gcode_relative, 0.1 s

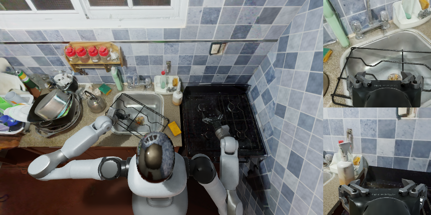R 424 -361 333, 94 21 -27, 22 -97 3, 102. L 443 256 282, 65 -22 -72, -40 -91 -9, 90. Camera -130 -22 1406, 47 0 -88, 0 -100 0

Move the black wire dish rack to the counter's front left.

T2 G91 G1 X0.1 Y-3.5 Z-6.5 A1.0 B0.9 C1.4 S74.7
